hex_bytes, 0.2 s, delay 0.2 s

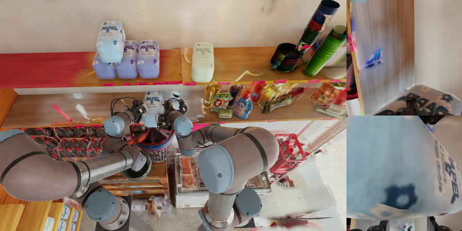R -60 892 660, -32 59 74, 3 -78 63, 52. L -189 882 657, 24 61 76, 2 -78 62, 0. Camera 1096, -1 82 57, 100 1 0

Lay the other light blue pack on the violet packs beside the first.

86786168980881280466A7888576838018077F8FFF
